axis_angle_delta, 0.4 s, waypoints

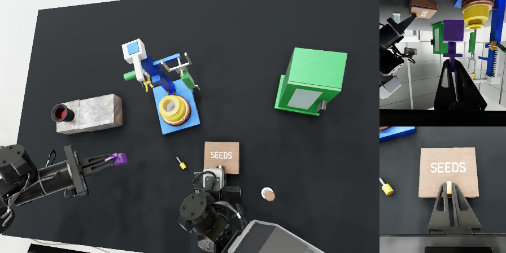R 306 -113 43, 77 0 -63, 0 -100 0, 7. L 317 129 174, 39 -79 -47, 90 44 2, 5. Camera 302 -190 703, 17 24 -96, 5 -97 -23

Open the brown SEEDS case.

right position: 1.8 0.0 3.2; rotation: 0.03 1.00 -0.01 9.0; gripper: 0.5
left position: 0.0 0.0 0.0; rotation: -0.27 -0.22 -0.94 0.3; gripper: 0.0
